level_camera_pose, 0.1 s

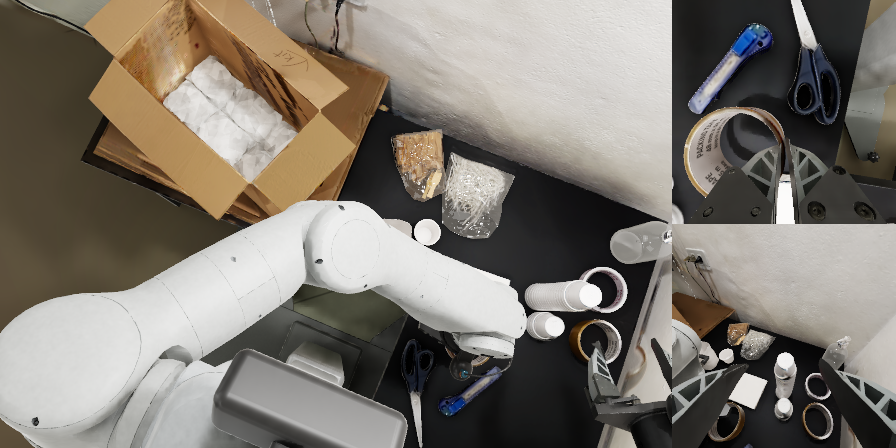R 406 759 -53, 2 59 81, 100 -1 -1, 82. L 218 1049 -60, -3 99 -16, -98 0 22, 6. Camera 1102, 0 99 16, 100 0 0
R602690237502559581600499499082 L555762235497599484402500522006

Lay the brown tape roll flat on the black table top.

R601690237502559581600499498082 L554766233496598483402500521000
